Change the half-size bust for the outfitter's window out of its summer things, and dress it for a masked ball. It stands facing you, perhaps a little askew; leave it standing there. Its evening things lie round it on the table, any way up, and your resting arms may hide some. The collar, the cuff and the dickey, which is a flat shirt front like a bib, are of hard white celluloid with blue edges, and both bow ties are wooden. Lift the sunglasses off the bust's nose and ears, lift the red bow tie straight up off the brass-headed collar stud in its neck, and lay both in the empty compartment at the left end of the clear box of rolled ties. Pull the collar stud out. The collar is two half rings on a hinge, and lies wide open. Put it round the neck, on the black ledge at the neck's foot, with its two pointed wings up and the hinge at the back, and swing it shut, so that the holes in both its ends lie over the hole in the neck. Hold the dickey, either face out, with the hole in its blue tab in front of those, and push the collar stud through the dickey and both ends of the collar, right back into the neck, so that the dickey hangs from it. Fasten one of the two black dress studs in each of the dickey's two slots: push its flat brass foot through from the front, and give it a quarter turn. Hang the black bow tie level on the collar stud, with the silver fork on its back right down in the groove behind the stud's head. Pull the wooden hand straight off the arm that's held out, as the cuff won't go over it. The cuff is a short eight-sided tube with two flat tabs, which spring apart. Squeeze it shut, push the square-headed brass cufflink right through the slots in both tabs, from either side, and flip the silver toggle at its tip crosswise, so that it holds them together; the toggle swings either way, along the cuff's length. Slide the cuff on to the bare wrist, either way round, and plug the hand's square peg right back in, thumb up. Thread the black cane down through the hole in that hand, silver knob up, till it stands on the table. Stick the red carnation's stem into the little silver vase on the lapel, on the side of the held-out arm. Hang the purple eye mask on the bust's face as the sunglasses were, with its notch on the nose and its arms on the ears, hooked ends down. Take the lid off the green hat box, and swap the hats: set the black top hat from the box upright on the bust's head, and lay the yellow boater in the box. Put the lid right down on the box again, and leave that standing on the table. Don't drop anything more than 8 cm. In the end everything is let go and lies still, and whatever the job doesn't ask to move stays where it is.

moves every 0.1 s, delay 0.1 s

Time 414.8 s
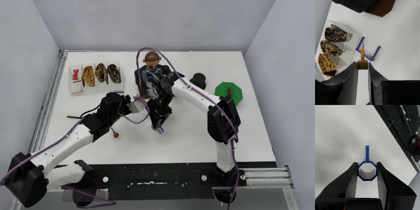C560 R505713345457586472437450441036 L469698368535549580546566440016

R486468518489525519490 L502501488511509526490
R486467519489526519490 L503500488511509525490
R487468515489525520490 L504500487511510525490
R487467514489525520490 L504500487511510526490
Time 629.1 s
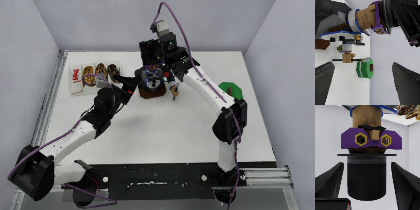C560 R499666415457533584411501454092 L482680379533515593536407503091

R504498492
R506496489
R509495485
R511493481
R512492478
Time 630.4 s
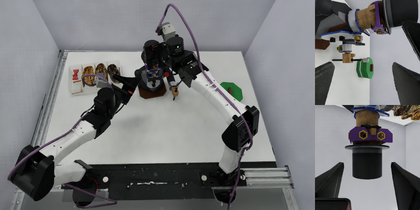C560 R504661406456533583412501453092 L482680379533515593536407503091

R507500487
R506501491
R505504493
R504507494
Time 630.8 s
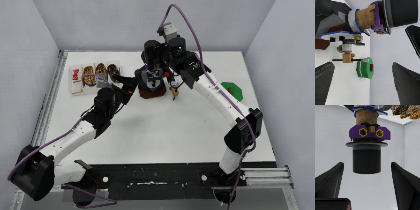C560 R505660404455532583412501453092 L482680379533515593536407503091

R504507495
R504507495
R503505495
R503504496
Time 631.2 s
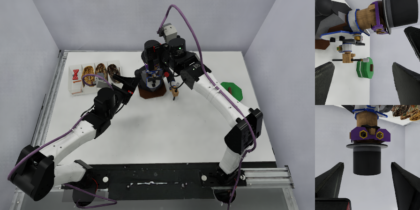C560 R505661403456533583412501453092 L482680379533515593536407503091

R501500497
hold
hold
hold
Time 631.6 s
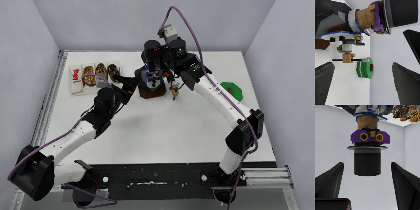C560 R506661402456534583412501453092 L482680379533515593536407503091

hold
hold
R504504499499500499500 L497502499499500502500
R509506498498501499500 L494505497497501505500
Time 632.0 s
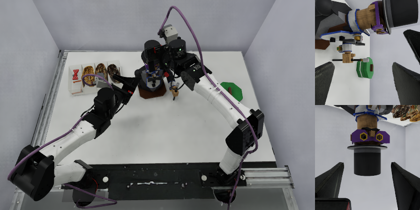C560 R506661402456534584411501454092 L482680379533515593536407503091

R516510493496501498500 L489508495496503509500
R522511489495502498500 L484509494495504511500
R529514483493502497500 L477510493495505514500
R536517481491503497500 L475511491494506516500
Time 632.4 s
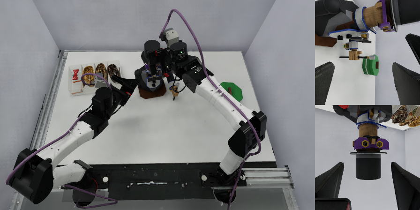C560 R509664399458537583411501454092 L479682378533521592542409505091

R537518481491502496500 L476510490494507517500
R537521480490502496500 L476509488494508517500
R536523479489501496500 L475506488494509517500
R536526477488501496500 L473504487495510517500
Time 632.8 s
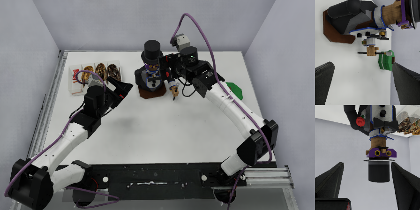C560 R520668393463544582409501459092 L470687375533532589555417509091

R527521482490500497500 L480501490496509514500
R527521481490500497500 L483501490496509513500
R527521480490499497500 L485501490496509514500
R533526477488500496500 L481500491496509515500
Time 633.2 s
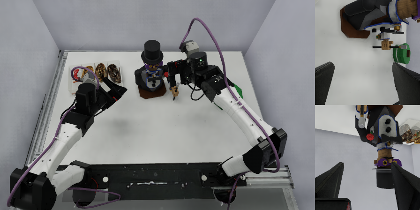C560 R530673387467552579408501461092 L463689372534541584566426509091

R526520482491499497500 L485497493498507511500
R526520482491499497500 L484497492498507511500
R526522480490498496500 L483500491497508512500
R533526477488499495500 L478500490496508514500
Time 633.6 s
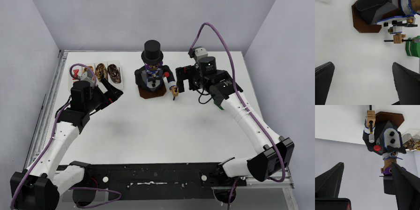C560 R539677381471558576406499465092 L458691370534549580575434508091

R526521481490498496500 L482497493498507511500
R526521480490498496500 L482499492497508512500
R526522479490497496500 L480502491496509513500
R532526476488498495500 L476502490495509515500
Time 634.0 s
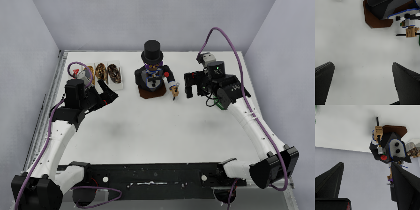C560 R549681376475564572405500468092 L452692368532555577582443506091

R535526474488498495500 L475503491495509515500
R535525473488498495500 L476506490494509515500
R535526472487497496500 L477507490494509515500
R525522478489496497500 L483504492495507512500
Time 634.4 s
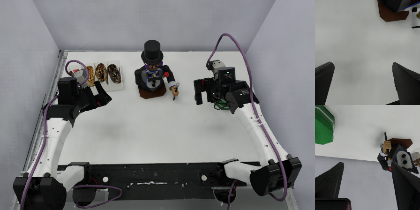C560 R561687369481571568404501472092 L444693365529562573590456503091

R524522478489496497500 L480504492495508513500
R525523477488496498500 L475504491495509515500
R523522479489497498500 L475504492495507514500
R521519481490497499500 L471506490494508516500
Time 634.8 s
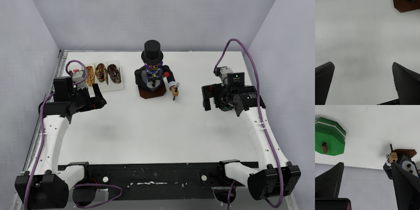C560 R570692363485577563403502474092 L437695363524569568595468499091

R513516484492495499500 L471507489493509516500
R510514486492495500500 L468506490493508517500
R506511490494496500500 L470505491494507516500
R501509494495495501500 L474504492495507515500
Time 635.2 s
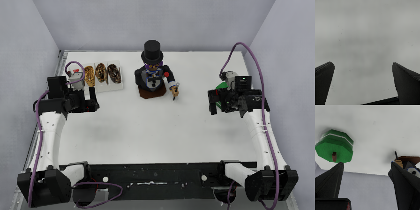C560 R576695360487580559403503476092 L429697360519575563598481493091

R498508496496495502500 L478503493495506513500
R497507497496496502500 L480502495496504511500
R497507497496496502500 L483501496496503509500
R497506497496496502500 L484500497497502508500
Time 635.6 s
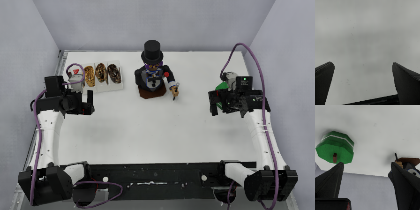C560 R577695359487580558403503475092 L425698359515579560599491488091

R498506497496497502500 L485499498497501507500
R499506498497498501500 L485499498497501507500
R499504499 L486498499497500507500
R499502500 L489498499498500505500
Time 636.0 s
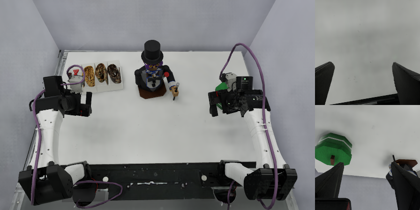C560 R576696358484582556404501472092 L421699358511581558599497485091

L491497500498499503500
L493497500
L494497500
L495497500
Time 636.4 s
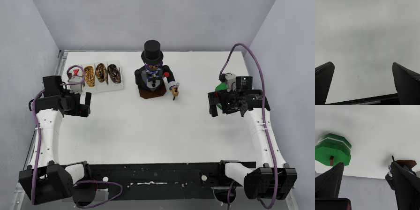C560 R576697358484582555404500471092 L420699357509581557599500485091

L495497500
L496497500
L497499500
hold
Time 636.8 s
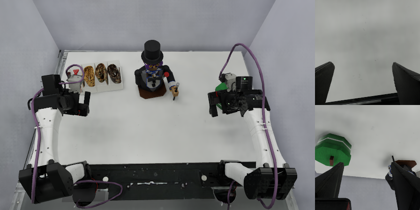C560 R576697358484582555404500471092 L419699358508582557599500486091

hold
hold
hold
hold
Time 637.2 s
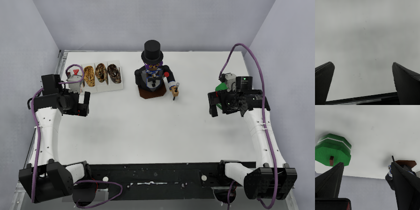C560 R576697358484582555404500471092 L419699357508582556599500486091

hold
hold
hold
hold
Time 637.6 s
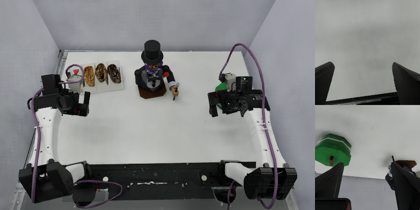C560 R576697358484582555404500471092 L419699357508582556599500486091

hold
hold
hold
hold
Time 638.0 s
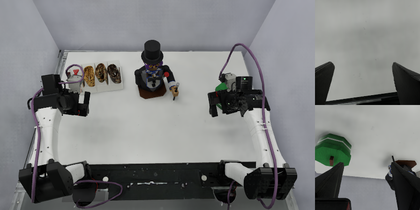C560 R576697358484582555404500471092 L419699357508582556599500486091

hold
hold
hold
hold
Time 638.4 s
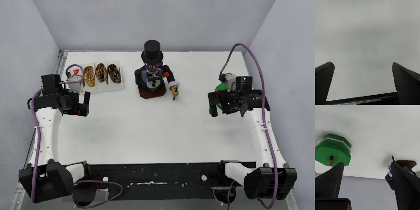C560 R576697358484582555404500471092 L419699357508582556599500486091

done
